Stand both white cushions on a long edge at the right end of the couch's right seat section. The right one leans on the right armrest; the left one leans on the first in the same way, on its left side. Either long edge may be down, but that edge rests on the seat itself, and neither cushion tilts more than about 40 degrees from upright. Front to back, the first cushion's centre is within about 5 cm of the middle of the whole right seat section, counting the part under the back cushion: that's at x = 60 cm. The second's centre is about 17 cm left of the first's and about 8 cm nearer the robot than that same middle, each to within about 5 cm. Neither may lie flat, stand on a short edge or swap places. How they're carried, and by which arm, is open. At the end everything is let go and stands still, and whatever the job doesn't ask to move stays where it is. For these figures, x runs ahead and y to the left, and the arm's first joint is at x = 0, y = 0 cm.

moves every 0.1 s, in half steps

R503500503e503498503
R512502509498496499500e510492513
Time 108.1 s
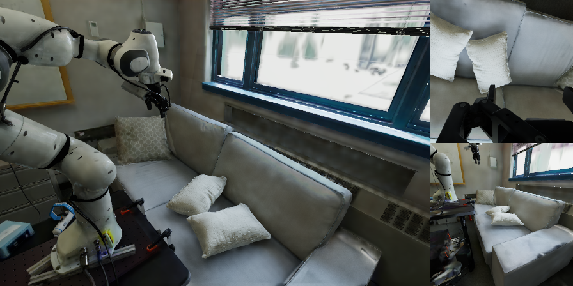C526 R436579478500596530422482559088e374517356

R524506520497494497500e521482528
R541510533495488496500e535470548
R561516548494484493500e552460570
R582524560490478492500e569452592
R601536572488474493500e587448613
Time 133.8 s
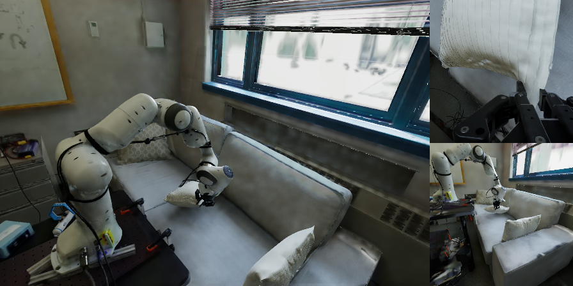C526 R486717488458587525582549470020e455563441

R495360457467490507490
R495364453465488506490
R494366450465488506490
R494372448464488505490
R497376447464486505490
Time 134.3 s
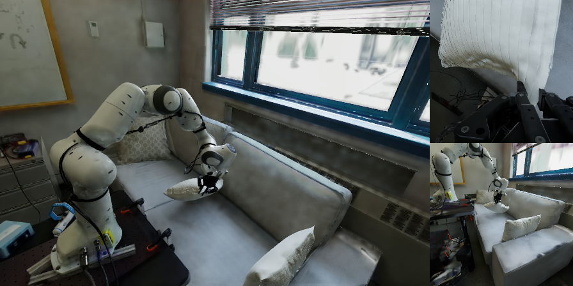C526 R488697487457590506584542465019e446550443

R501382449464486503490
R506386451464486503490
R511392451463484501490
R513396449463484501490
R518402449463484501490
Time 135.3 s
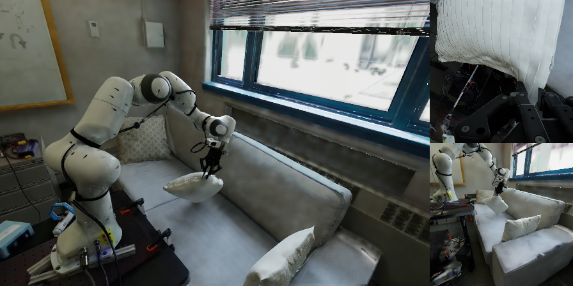C526 R493667483465587465592524468018e436544446

R533434449461482495490
R535440449462482494490
R538446448462480494490
R540446447460480493490
R544440442462482492490
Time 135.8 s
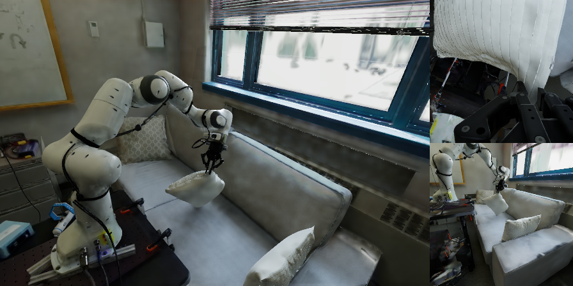C526 R498658480475581447596514476017e434546448

R549432440464482492490
R553422435466484493490
R555412431468484494490
R557406430470484495490
R556402429472484495490
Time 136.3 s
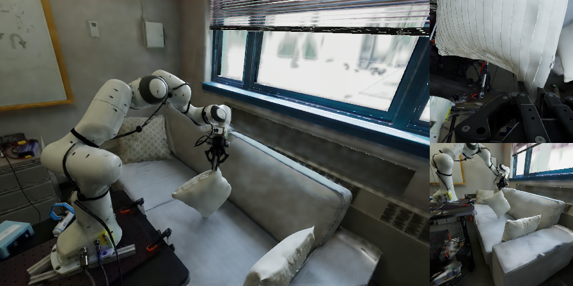C526 R506648474487574434599502484016e432547450

R540422443478488500490
R523442453483492504490
R511458461489494506490
R506464464491496507490
R505466465491496507490
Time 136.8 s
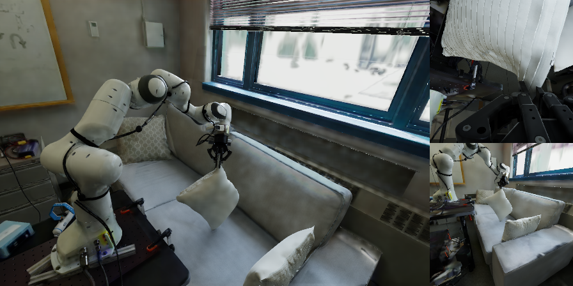C526 R509643472491571430599499487014e432547450

R506466464491496507490
R504470469493498508490
R501478481496498505490
R497486490
R496492499
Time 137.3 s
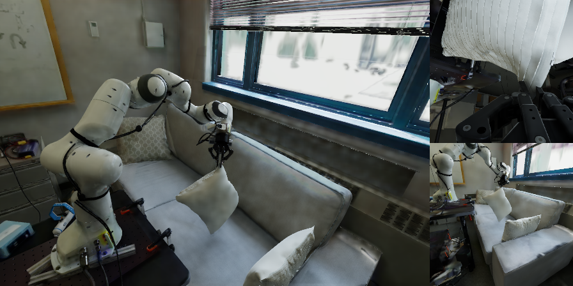C526 R511640468491568427599501488014e432546450

R496498500
R496502500
R496504499
R496504499
R496504499
R496504499
R496504500
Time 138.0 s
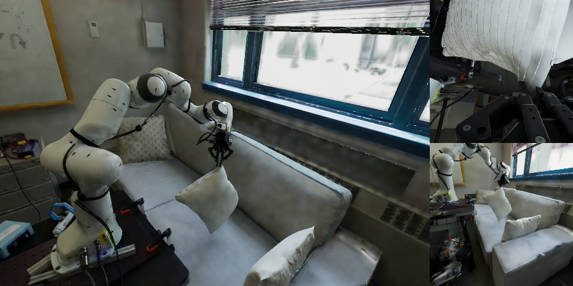C526 R510639468490568427599502488014e432546449

hold
hold
hold
hold
hold
hold
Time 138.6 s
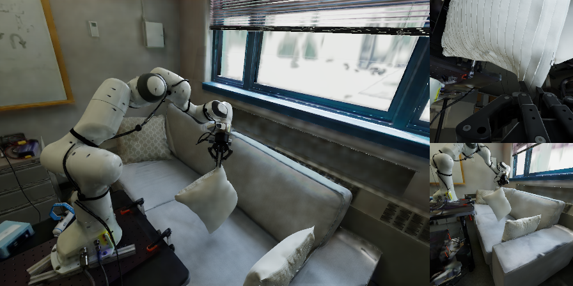C526 R510639468490568427599502489014e431545449

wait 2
R525502480505498493490
R548502461509494488490
R557502449510494485490
R563498437512494485490
R566496431515492484490
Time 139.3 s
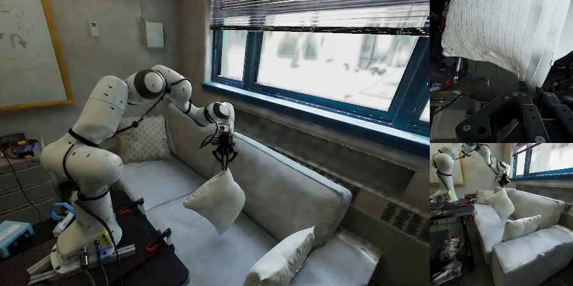C526 R519640462499571430600495493014e431541446

R560496435514492486490
R560496434514490486490
R562494434515490484490
R560494440512490485490
R562496436514490486490
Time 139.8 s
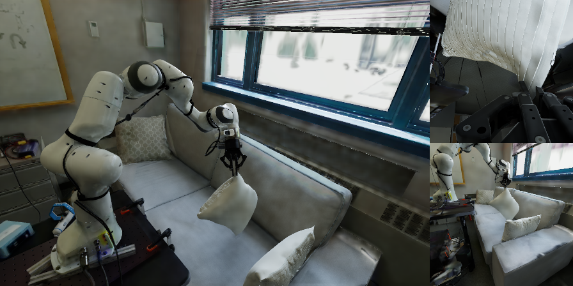C526 R530641450511576436599485498014e431534440

R565500433515490484490
R563500437514492486490
R559510431514494486490
R556520429513496488490
R546516443511498489490
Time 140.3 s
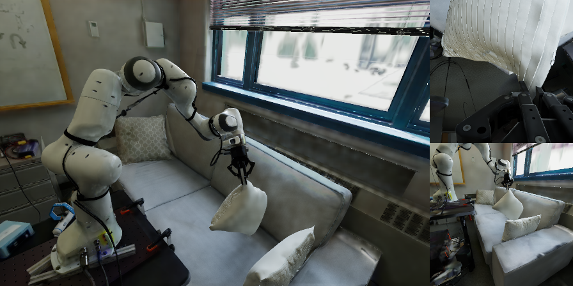C526 R540645439520580443597477501013e433531435

R540526441510500491490
R541532439510502491490
R538526448507502492490
R522530440511504489490
R509534435511506487490
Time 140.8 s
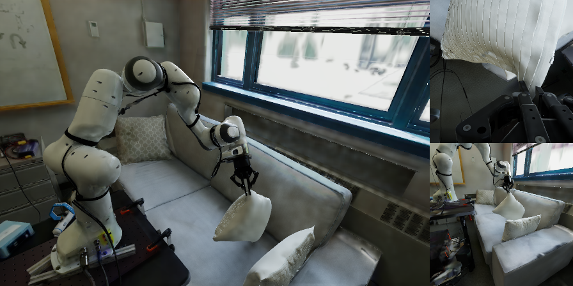C526 R543652429523583449596473499013e435530433

R499536437511506487490
R481540433513508488490
R471542433513510488490
R469540436513510490490
R465544435513510490490
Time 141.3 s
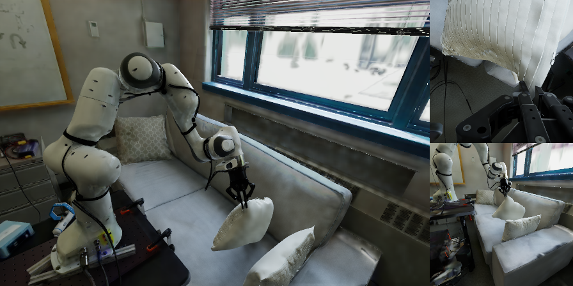C526 R538660418525586455594468492013e435528430

R465546435513510490490
R470542439512508492490
R472542435510508491490
R477542433510510491490e511518515
R484538431509510493490
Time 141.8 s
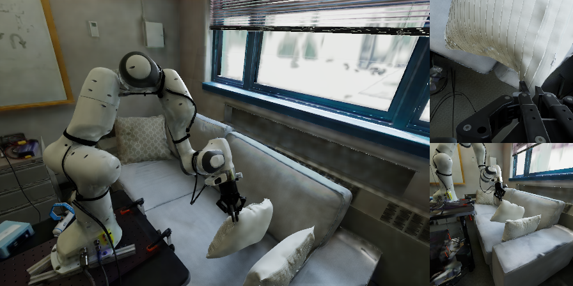C526 R527670409526589462593466485013e435528429

R490544427509510493490
R495550421509512493490
R503544428507512494490
R501552425507512494490
R503556426509512495490
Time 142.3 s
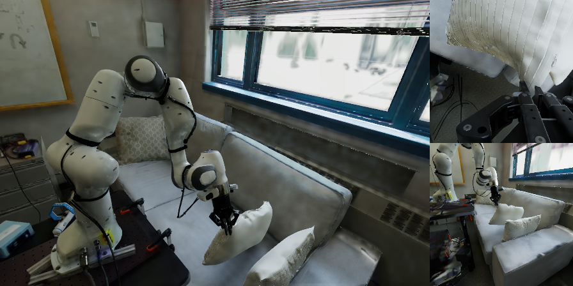C526 R521679400526591469592466478012e441531428

R507550432506512496490
R508556426508512497490
R507562423509512495490
R513548434506510496490
R514552430506508496490
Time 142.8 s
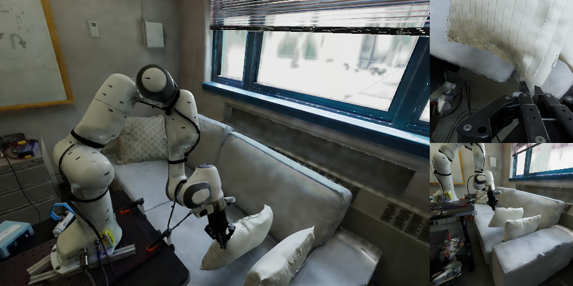C526 R516689393525594475590468470012e451536424

R517556429508506497490
R515564424510506497490
R514566422510504497490
R520556428505504498490
R522552433503502499490
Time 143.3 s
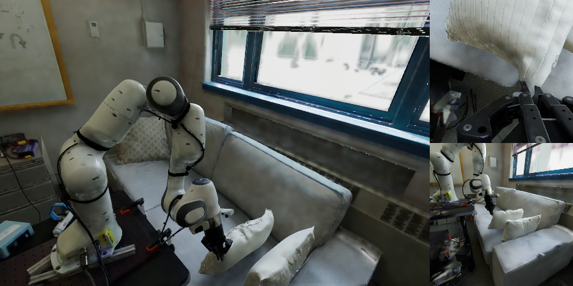C526 R514698386525595484589471464012e461542416

R525546441501502498490
R525544443501500498490
R526540446e544540455
R525538447499500497490e539538455
R524536449499500497490
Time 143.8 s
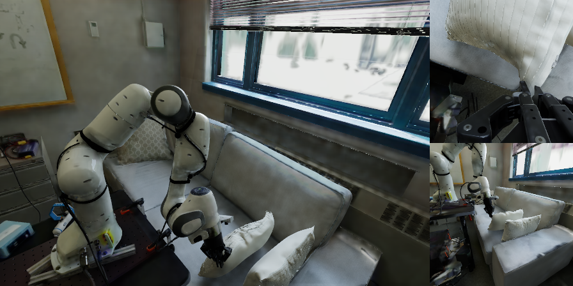C526 R513703382525596488588472462012e466546409

R523534451
R523534451499500497490
R523534451
R523532453498502499490
R524526456
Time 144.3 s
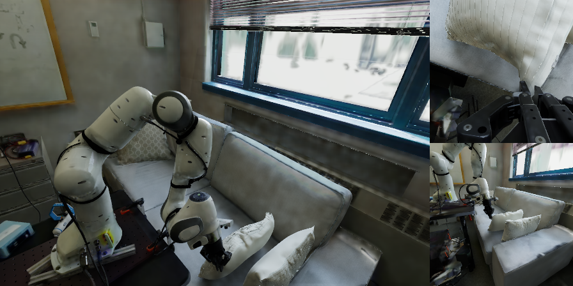C526 R513705381526596490588473462012e469548404

R525522458
R524520460
R522520461
R522520461
R518518464
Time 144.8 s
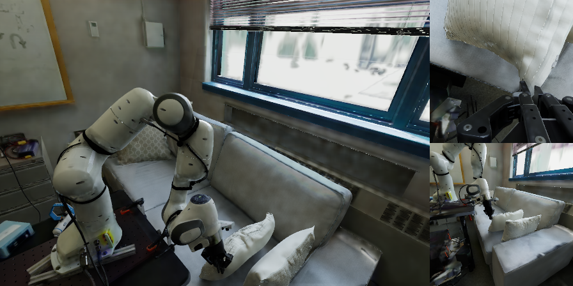C526 R515706379526596490588472462012e470549403

R514516469
R509512478
R505508487
R500504494
hold
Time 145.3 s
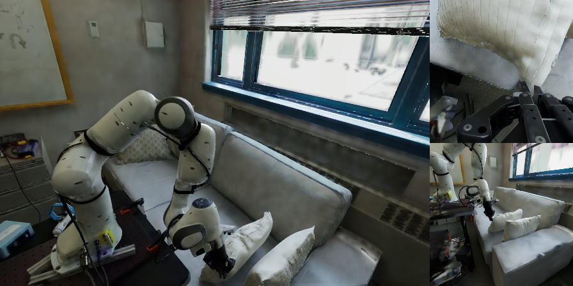C526 R516708375526596489588472462011e471551401

hold
hold
hold
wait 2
R497500503
R497500501
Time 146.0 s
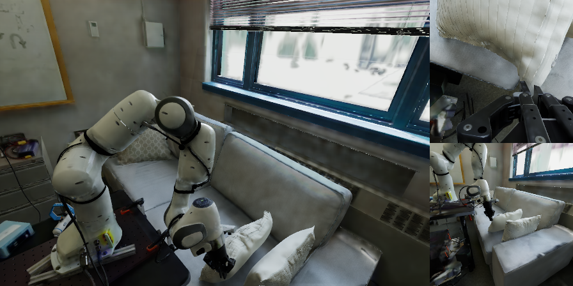C526 R517708375526596488588471462011e471551402

R496500500
R496500500
R496500500
R496500500500500500540
R496500500500500500540
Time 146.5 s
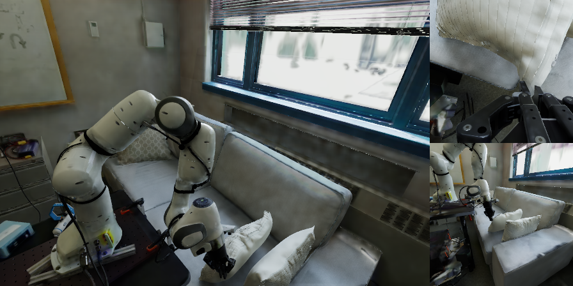C526 R516708375526596488588472462017e471551402

R495500502500500500540
R499498502501500498531
R503494503501500498522
R506492502501500498514
R506492502501500498505
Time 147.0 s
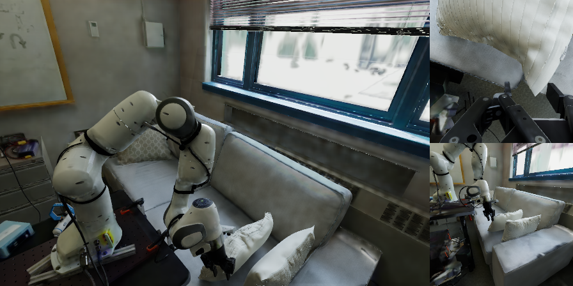C526 R516709375525596488588472462052e471552403

R504492501
R504492501
R504492501
R503494503
R503494503
R499496502
hold
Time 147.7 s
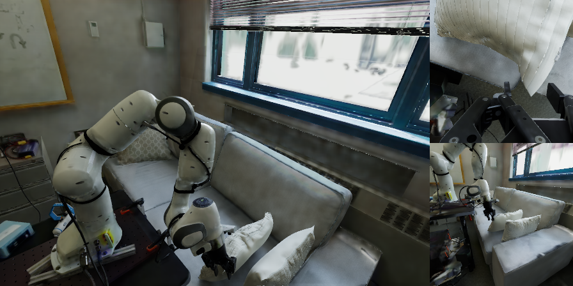C526 R517708376526596488588471462053e471550403

R487460506
R474420511
R473386530502500501535
R473366547501498503535
R476364566500498504532
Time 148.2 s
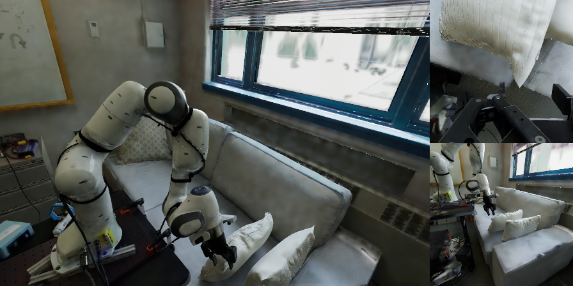C526 R516695379528595488587469461069e463539404

R480368578500498506523
R485372582500500506514
R487376583500500504505
R489378582
R490380580
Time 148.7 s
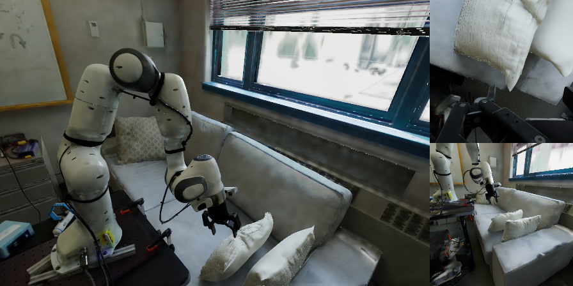C526 R517672395528595488588469463088e442521407

R487416555
R486450531502502505500
R487480506
R495492491
R500494489
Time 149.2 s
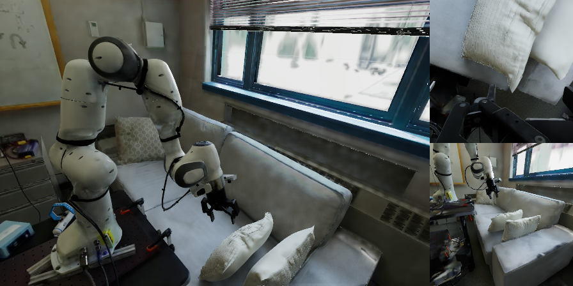C526 R515665401527596488588471462088e431515406

R503494493
R503494497
R506494500
R506494502
R506496500
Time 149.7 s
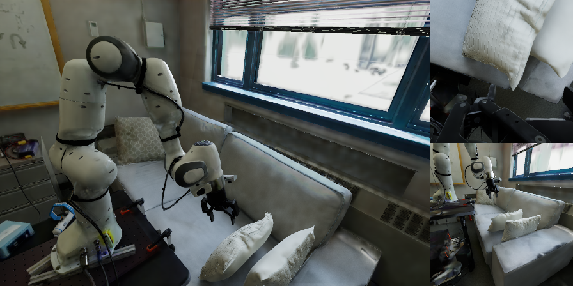C526 R515664400526596488588472461088e431515405

R506496500
R505498498
R503500497
hold
hold
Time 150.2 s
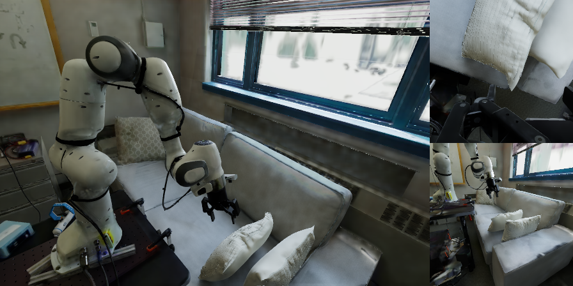C526 R516664400526596488588471462088e431515405

hold
hold
hold
hold
hold
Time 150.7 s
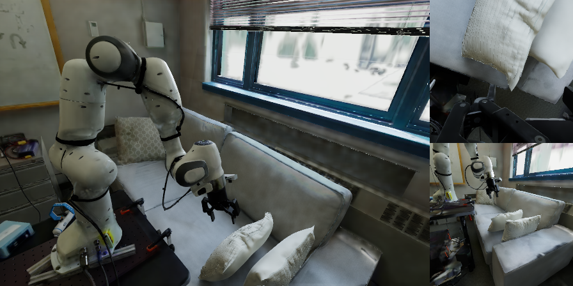C526 R516664400526596488588471462088e431515405

hold
hold
hold
hold
hold
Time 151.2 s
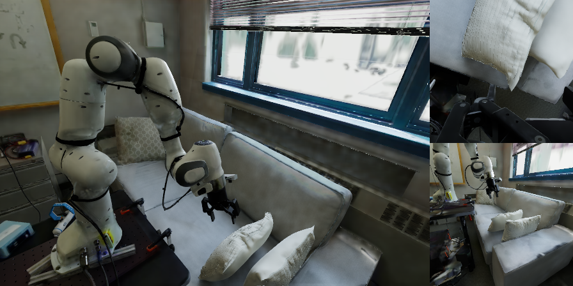C526 R516664400526596488588471462088e431515405

hold
hold
hold
hold
hold
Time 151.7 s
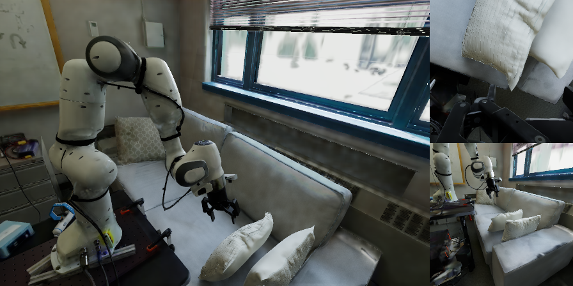C526 R516664400526596488588471462088e431515405

done
